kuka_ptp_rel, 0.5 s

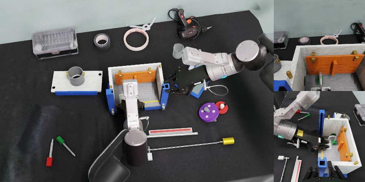R joints 68 40 -77 -62 46 0 65, 511 -94 171, 3 84 -54, 100 -3 0, 18. L joints -20 7 51 -88 -44 26 54, 539 30 56, 86 -2 -50, -2 -100 0, 10. Camera 88 58 1110, 41 -6 -91, -14 -99 0

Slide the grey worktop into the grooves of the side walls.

R: PTP_REL {A1 -0.11, A2 0.47, A3 -0.03, A4 -1.01, A5 0.02, A6 0.57, A7 -0.70}
R: GRIP(29.8)
L: PTP_REL {A1 -0.18, A2 -0.06, A3 -0.22, A4 0.12, A5 -0.20, A6 0.21, A7 -0.12}
L: GRIP(25.0)
